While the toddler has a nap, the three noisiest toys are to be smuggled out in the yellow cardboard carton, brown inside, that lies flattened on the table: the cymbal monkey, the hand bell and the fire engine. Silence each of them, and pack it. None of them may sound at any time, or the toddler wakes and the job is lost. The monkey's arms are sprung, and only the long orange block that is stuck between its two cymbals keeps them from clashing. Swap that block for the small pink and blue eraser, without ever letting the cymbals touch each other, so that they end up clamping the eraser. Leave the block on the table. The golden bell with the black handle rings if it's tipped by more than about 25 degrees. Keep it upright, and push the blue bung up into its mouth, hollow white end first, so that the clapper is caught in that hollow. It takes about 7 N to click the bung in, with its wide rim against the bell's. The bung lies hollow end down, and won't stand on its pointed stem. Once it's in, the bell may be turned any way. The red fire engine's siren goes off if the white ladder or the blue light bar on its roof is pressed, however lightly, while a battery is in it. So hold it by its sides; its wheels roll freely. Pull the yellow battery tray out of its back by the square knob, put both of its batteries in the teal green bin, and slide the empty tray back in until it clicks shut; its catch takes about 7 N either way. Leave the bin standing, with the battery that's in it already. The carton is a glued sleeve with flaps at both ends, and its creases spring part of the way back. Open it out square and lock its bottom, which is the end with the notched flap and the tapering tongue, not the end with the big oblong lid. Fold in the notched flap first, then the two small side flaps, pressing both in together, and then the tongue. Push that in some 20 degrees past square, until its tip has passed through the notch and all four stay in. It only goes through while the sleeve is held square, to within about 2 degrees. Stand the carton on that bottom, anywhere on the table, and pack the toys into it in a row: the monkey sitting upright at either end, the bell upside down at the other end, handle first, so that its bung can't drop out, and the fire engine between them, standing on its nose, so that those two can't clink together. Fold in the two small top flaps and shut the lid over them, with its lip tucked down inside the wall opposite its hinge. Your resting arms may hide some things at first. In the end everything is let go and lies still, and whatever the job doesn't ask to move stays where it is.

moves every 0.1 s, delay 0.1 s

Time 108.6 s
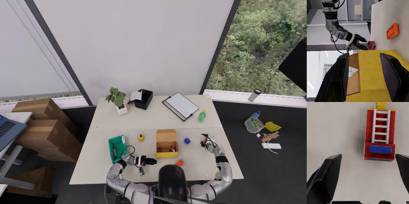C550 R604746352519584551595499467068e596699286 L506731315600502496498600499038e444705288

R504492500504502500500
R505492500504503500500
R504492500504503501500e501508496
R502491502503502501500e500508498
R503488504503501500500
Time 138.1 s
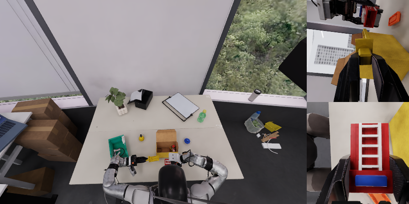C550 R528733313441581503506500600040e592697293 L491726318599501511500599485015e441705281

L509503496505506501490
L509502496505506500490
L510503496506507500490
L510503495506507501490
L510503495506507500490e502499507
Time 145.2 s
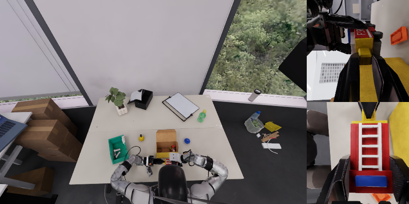C550 R529734314443582503507501600040e592697293 L519731315600503497496600497015e448715288

R495498498500498502527 L501501498
R502501499499500499517
R503502501
R503502501
R503502501
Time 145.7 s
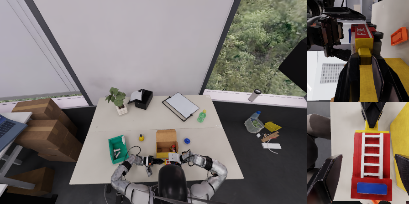C550 R527733313440580502504500600066e591697294 L519732315600503496497600498015e448715288

R502501501
hold
hold
R511495500 L494499500
R522490500 L488499500
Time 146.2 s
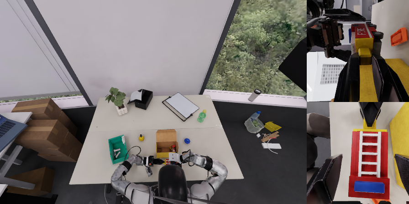C550 R528733313441581502505501600066e592696292 L519732314600503496497600498015e448715288

R528485501 L489500501
R526482500502498502500 L493501501
R527492505500503500500 L498490508494496501490
R529503512499509499500 L500480515488493502490
R525507513498510498500 L501474516487492500490
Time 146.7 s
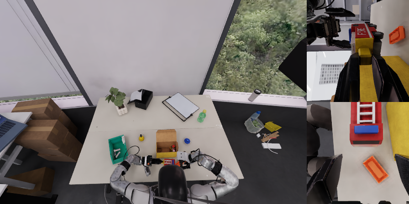C550 R541730314443582504510503599066e598690282 L516730316600505497495600496015e447713288

R522508521499511499492 L502475515486492499490
R520509528500512501492 L501477516485492501490
R522513530500513501495 L501476516485492501490
R521513532501513501495 L500478516484492501490
R519512535501513502495 L499480516483492502490
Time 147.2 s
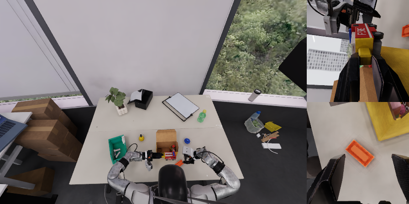C550 R552735323445583512528505596057e599692279 L517720322599509507493597477015e445705290

R518511534501513502500 L499482517484492502490
R520511535502513502495 L499484517484492503490
R520509536503513502495 L499486518484492504490
R520508536504512502500 L498487518485493504490
R520508536504513502500 L498490518485493505490
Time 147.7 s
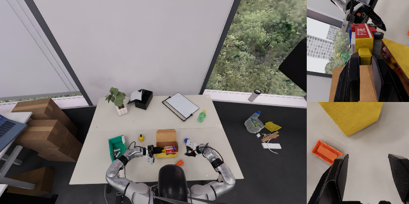C550 R560741338446581524546505589049e597697284 L518713329597518515491589456015e444698291

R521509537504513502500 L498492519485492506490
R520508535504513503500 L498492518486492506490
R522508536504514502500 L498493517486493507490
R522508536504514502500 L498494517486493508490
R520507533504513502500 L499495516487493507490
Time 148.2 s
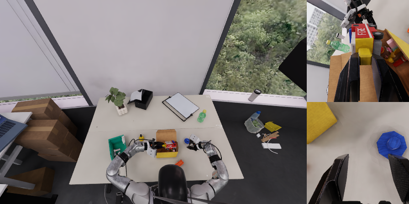C550 R569746352449578537563503578049e593702290 L518709336593532519486578438015e446694294

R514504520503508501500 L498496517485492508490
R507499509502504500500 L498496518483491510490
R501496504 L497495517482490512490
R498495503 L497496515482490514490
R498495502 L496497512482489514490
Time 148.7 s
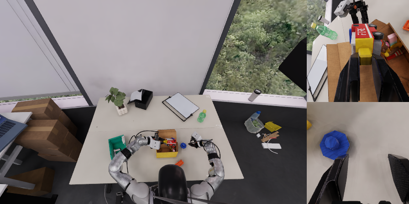C550 R574749358453577544570503571049e590704293 L519707342584551519481560422015e450689299

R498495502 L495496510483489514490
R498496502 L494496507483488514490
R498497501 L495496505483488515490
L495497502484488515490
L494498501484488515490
